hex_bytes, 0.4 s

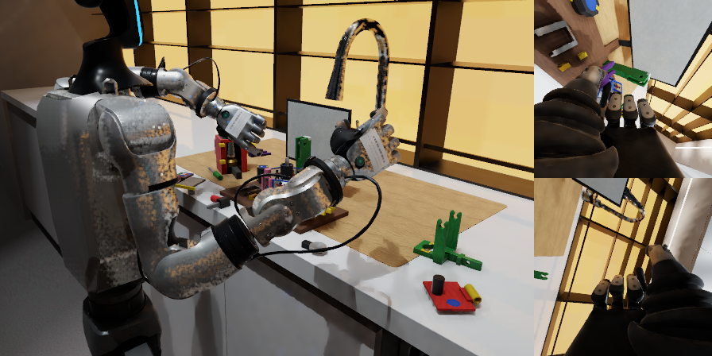R 142 142 672, 1 -26 97, -94 34 10, 32, tips -7 -72 142, -6 -120 144, 3 -82 91, 19 -84 92, 32 -91 85. L -21 260 927, 43 79 45, 66 6 -75, 13, tips -1 89 135, -1 117 138, 6 89 85, 19 95 84, 32 100 78. Camera 378, 0 33 94, 100 0 0

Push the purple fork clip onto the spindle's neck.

8008008008008008008AA80080080080080080080080080080080080080080080079796E6C28847EA73FFFF800800800800800800800800800800800800800800800
